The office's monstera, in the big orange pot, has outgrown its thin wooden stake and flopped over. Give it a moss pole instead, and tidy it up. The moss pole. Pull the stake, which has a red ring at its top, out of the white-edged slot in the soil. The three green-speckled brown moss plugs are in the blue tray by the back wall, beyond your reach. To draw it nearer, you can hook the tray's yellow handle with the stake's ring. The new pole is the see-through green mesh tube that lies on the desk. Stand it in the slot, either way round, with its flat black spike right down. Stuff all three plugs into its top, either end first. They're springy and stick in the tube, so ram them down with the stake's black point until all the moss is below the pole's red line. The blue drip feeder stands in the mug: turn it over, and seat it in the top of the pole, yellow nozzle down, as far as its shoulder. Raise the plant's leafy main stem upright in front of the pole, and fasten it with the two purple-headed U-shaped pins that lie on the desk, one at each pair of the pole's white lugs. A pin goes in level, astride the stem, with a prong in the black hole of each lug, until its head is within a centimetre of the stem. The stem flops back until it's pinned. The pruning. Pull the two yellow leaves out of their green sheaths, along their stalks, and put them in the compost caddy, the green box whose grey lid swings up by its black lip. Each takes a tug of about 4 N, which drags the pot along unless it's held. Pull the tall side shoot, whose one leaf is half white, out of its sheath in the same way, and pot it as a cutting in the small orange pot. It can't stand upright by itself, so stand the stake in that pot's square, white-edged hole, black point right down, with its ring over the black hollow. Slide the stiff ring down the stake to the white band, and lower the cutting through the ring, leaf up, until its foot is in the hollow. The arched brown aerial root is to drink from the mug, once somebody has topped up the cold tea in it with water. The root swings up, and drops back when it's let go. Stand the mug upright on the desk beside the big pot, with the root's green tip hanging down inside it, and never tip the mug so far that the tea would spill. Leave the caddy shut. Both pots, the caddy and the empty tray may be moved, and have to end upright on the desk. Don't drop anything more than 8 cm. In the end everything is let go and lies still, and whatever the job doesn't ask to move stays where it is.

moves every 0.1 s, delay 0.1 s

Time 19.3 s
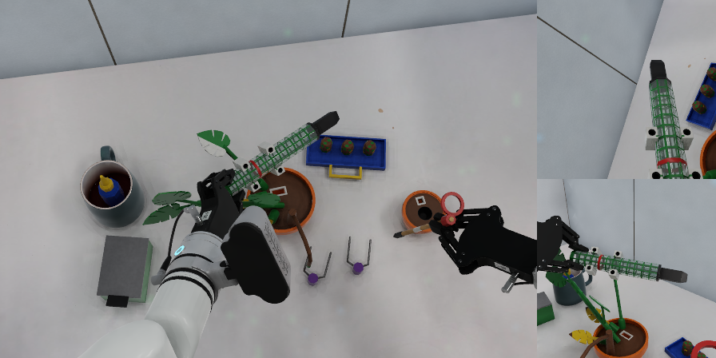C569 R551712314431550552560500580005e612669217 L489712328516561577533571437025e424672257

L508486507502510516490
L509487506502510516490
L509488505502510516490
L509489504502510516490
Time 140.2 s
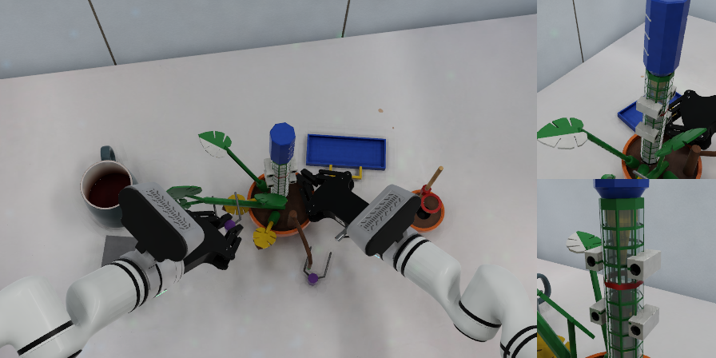C569 R511748344436537567572499570005e586686249 L488728318550569553571501430015e403663246

L522484503
L523486503
L525489503
L523492503
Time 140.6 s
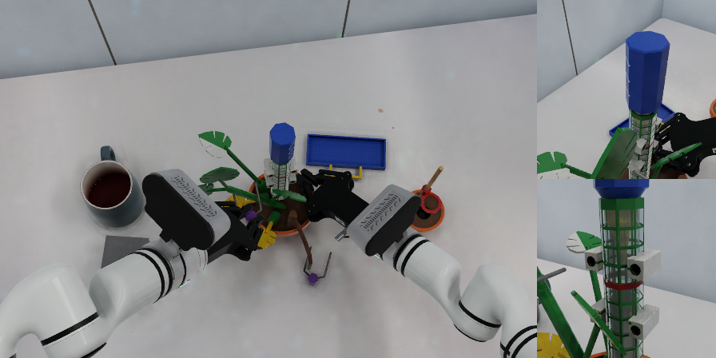C569 R511748344436537567572499570005e586686249 L496723320550569553571501430015e407664250

L516496502
L512498502
L511499502
L512499502
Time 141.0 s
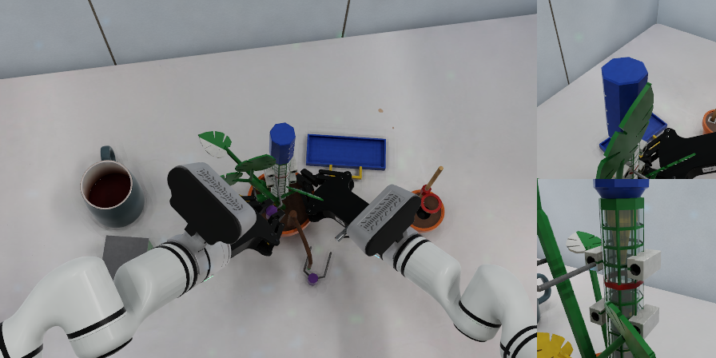C569 R511748344436537567572499570005e586686249 L503721321551568553571501430015e412666254

L507500501
L506500501
L505500502
L507500502
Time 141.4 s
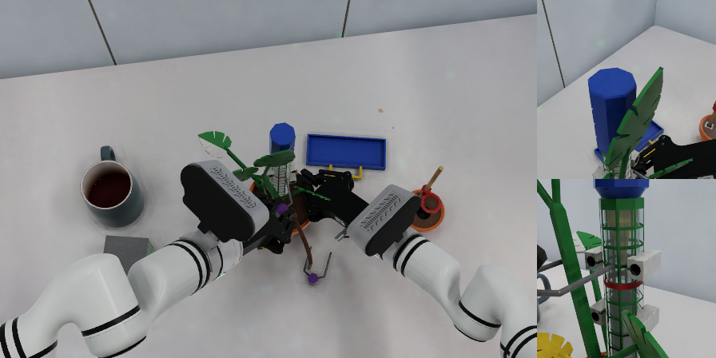C569 R511748344436537567572499570005e586686249 L505721321551568552571501430015e414667256

L506501501
L506501501
L505501501
L502500500
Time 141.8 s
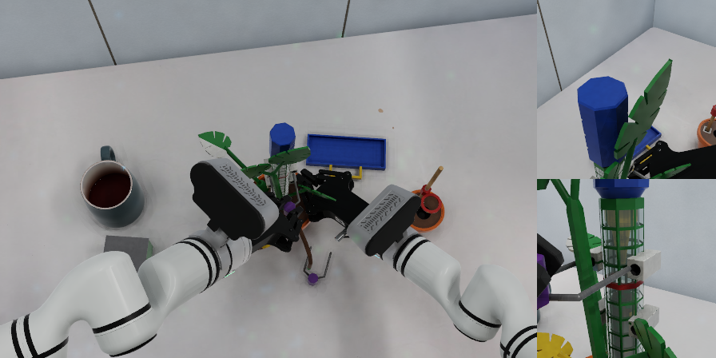C569 R511748344436537567572499570005e586686249 L508721322551568553571501430015e416668257

hold
hold
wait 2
L499501501499499500508
hold
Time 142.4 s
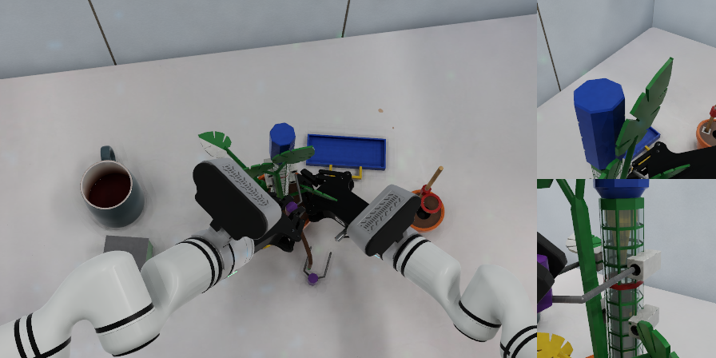C569 R511748344436537567572499570005e586686249 L508721322551569552571501430015e416668257

L499501501499500499500
hold
L497501503
L498501504
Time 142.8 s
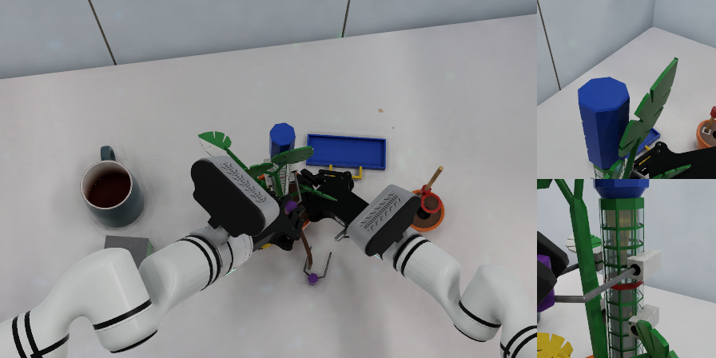C569 R511748344436537567572499570005e586686249 L508721322551568552571500430016e416667257

L498500506
L499500507
L499500505
L499500504
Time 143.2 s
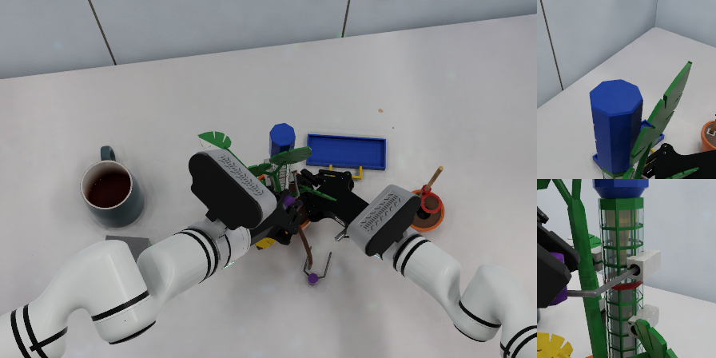C569 R511748344436537567572499570005e586686249 L507722324551568552571500430016e416666258

L499500506
L498500506
L499500504
L499500503
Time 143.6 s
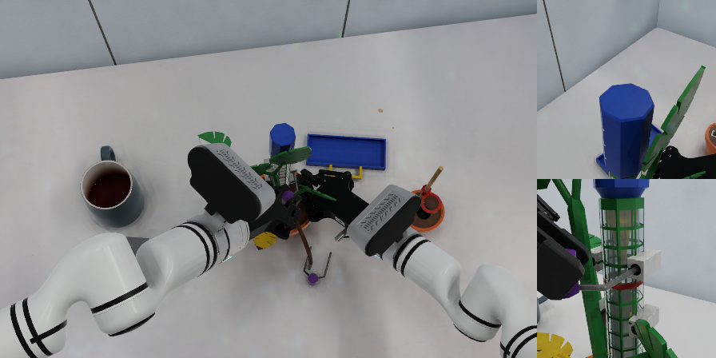C569 R511748344436537567572499570005e586686249 L507722326551568552571500430016e416665259

L499500502
hold
hold
hold
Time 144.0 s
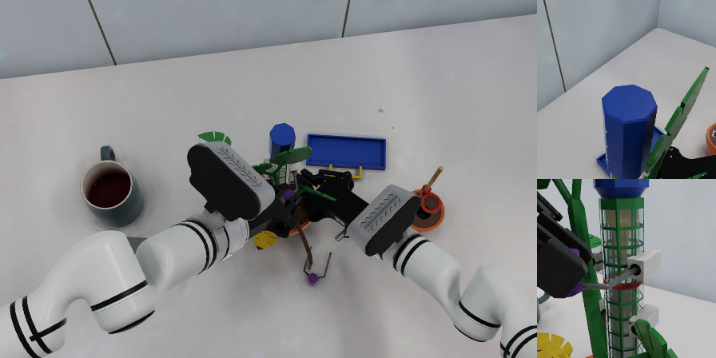C569 R511748344436537567572499570005e586686249 L507722326551569552571500430016e416665259

L499500501500500500514
L499500501500500500506
hold
hold
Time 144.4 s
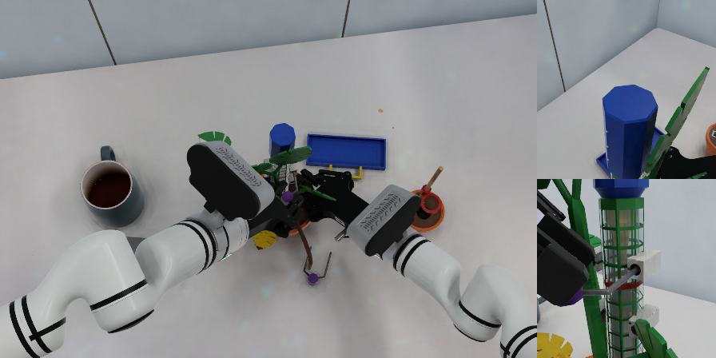C569 R511748344436537567572499570005e586686249 L507722326551569552571500430023e416665259

hold
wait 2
L498497498
L495493495
L493492489500497500494
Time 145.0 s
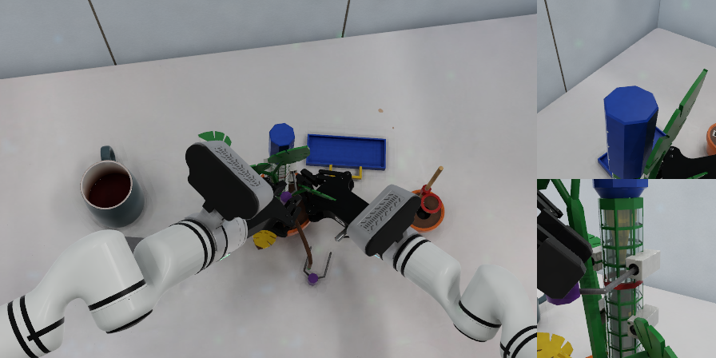C569 R511748344436537567572499570005e586686249 L506720326551568552571500430022e415665258

L492493485500494500494
L497497488500496499500
L503504492501494498489
L506509493502492498489
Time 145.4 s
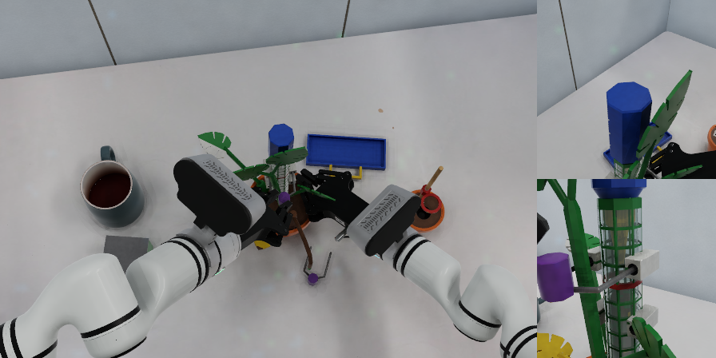C569 R511748344436537567572499570005e586686249 L503718323547567558577501437012e416669254

L510511489501493498494
L509507492500494498500
L508506494500496499496
L508505495500497499500
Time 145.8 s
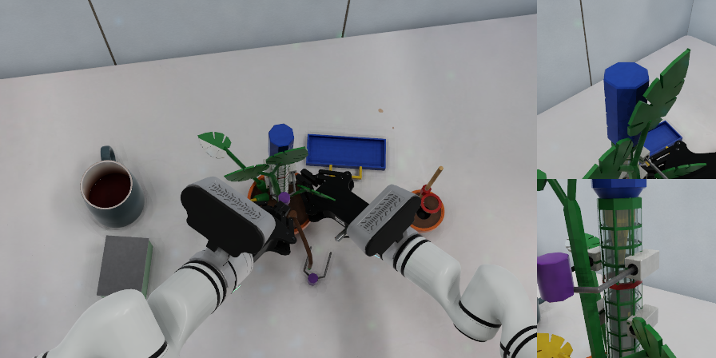C569 R511748344436537567572499570005e586686249 L505722321542565563583501444000e421677249

L507506495500497499500
L507506496
L507506496500498499500
L504503497
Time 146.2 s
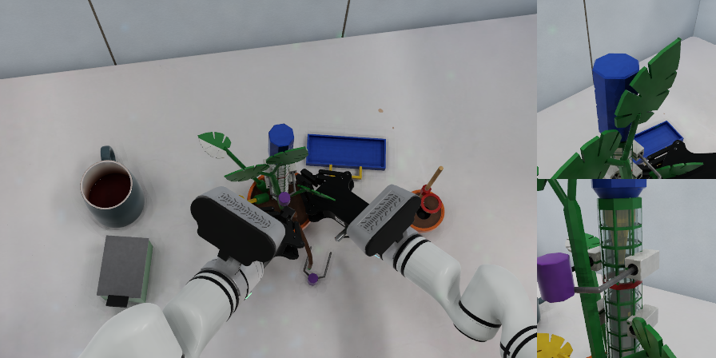C569 R511748344436537567572499570005e586686249 L506724321540564565585501447000e424680247

L504502496
L502501497
L502501497
L502501497
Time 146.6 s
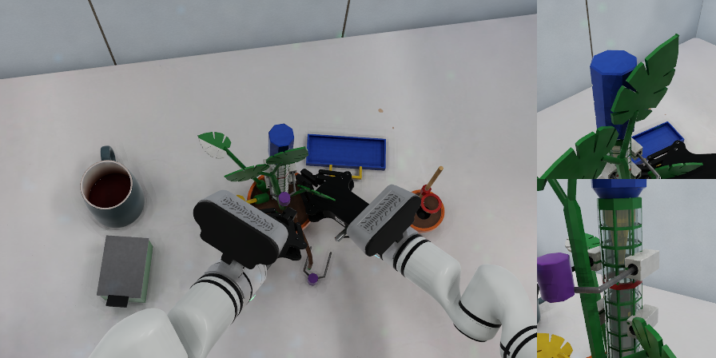C569 R511748344436537567572499570005e586686249 L507724320540564565585501448000e425681247

L502500497
L502500498
L501501499
L501501499
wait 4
L500500501
L499500502
L499500505
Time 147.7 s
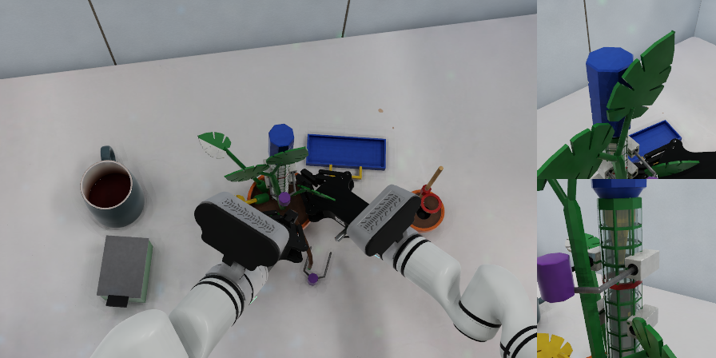C569 R511748344436537567572499570005e586686249 L507724320540565565585500447000e425681247

L498499507
L498499506
L498499506e495494507
L498499507e495493507
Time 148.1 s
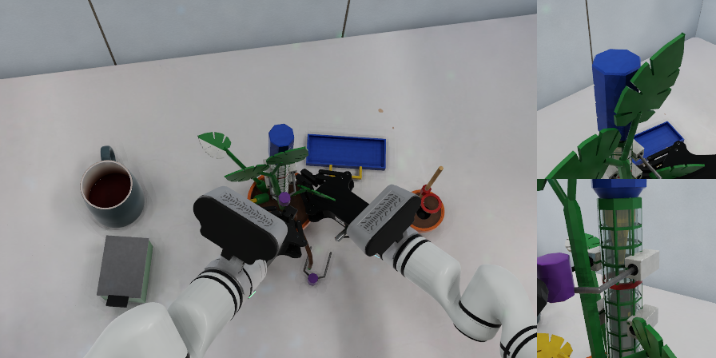C569 R511748343436537567572499570005e586686249 L507724322540565565585500448000e425680248

L498499507
L498500507
L497500508501501500500
L496499507
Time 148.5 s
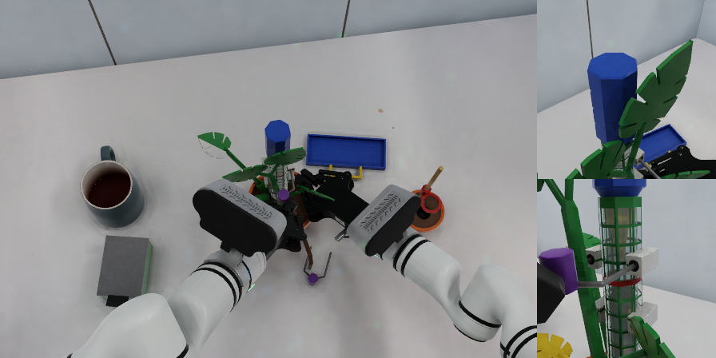C569 R511748343436537567572499570005e586686249 L507724324541564564584500446000e424678250

L496499506
L496500505
L496500504
L496499504
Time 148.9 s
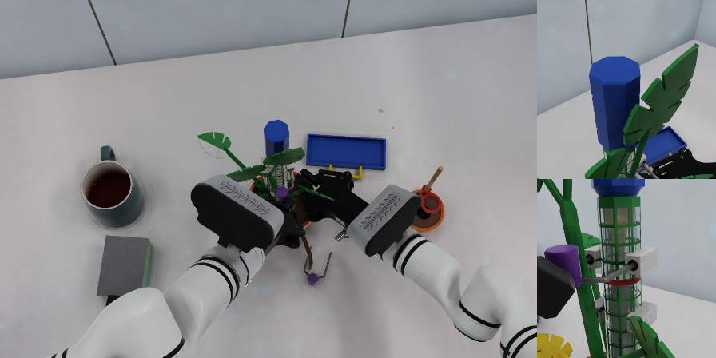C569 R511748343436537567572499570005e586686249 L507724324542564564584499446000e423678250

L496499503
L496500503
L500500500500500500500
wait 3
L500500498500498500500
L500500496499496500500
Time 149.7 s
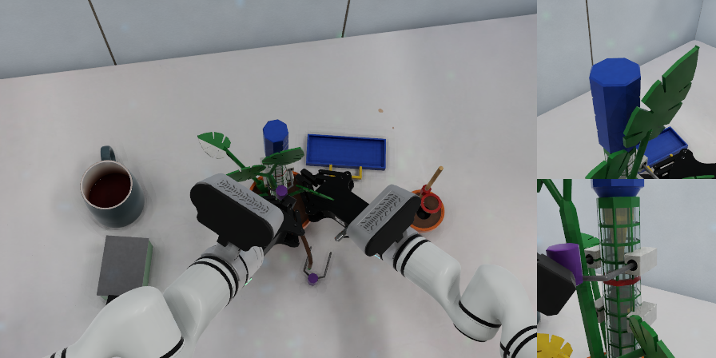C569 R511748343436537567572499570005e586686249 L507724325541564565585500447000e425678250

L500501494497492501500
L501501493496489501500
L503499494498492500500
L503498495498490500500
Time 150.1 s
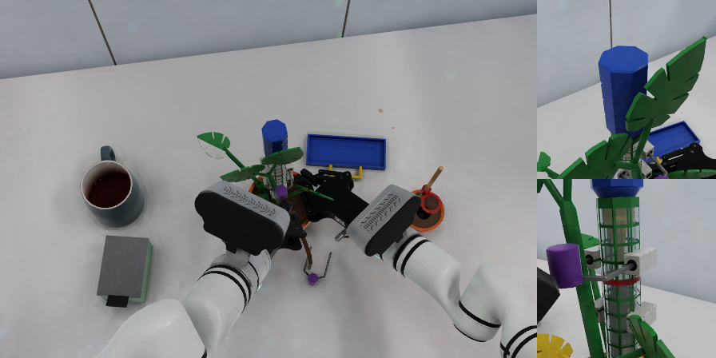C569 R511748343436537567572499570005e586686249 L505724323531567567591499458000e432681250

L502499495496485500500e529500513
L506498495495484500500e535496519
L506497497496485502500
L505498496496484501500
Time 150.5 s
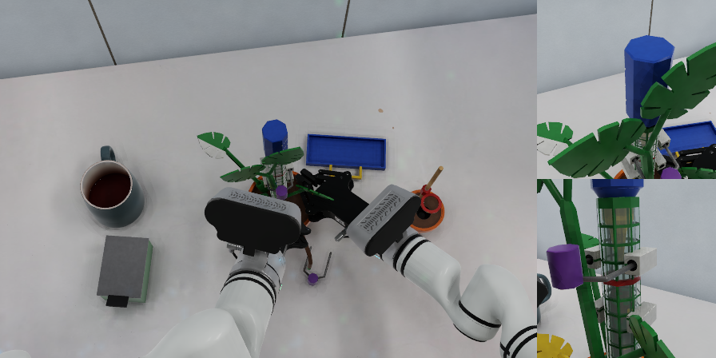C569 R511748343436537567572499570005e586686249 L503725323513572569598499482000e443680255

L506499494495484500500e534485521
L506499495495485500500e528473532
L504497499497487503500
L503497500498491502500
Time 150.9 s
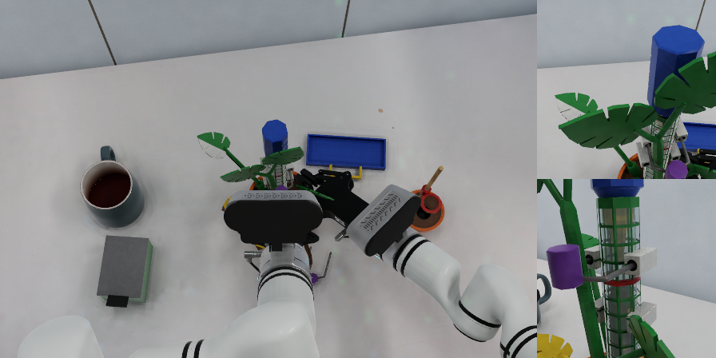C569 R511748343436537567572499570005e586686249 L503725322495576565600500507000e454675262

L505498498498495501500
L503500498e506490508
L504500498
L502500499
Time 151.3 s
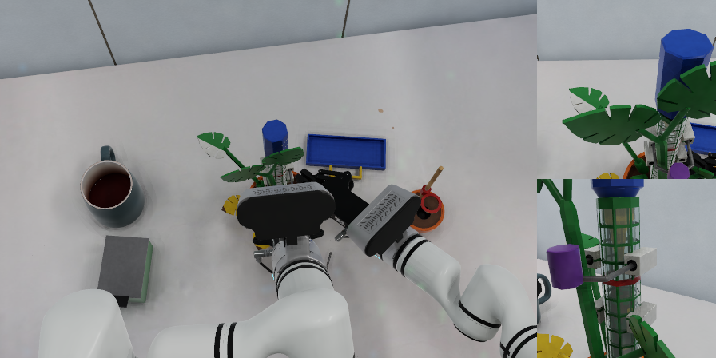C569 R511748343436537567572499570005e586686249 L503724321491577563599501513000e459670266

L503500499
L503500499
L503501499
L502501499
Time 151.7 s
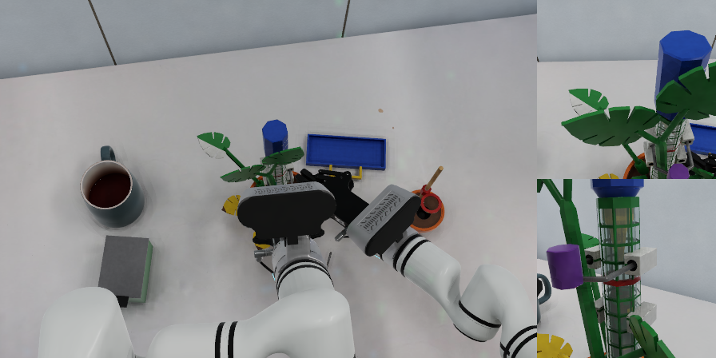C569 R511748343436537567572499570005e586686249 L504724321492577563599501512000e459670266

hold
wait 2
L501500501
L500500502
L499499504
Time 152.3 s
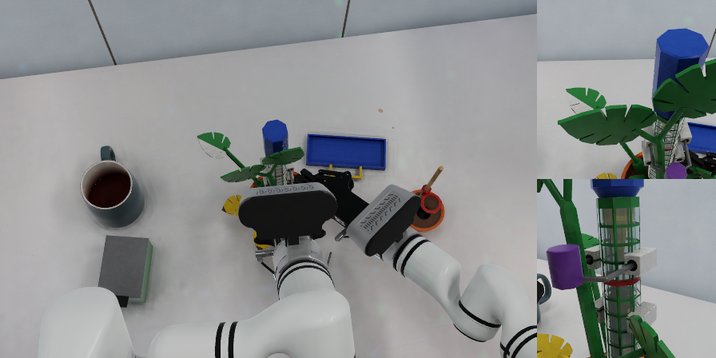C569 R511748343436537567572499570005e586686249 L504725321492577563599501512000e459669267

L498499507e495485513
L498499506e495482515
L497496508502501500500
L499498507
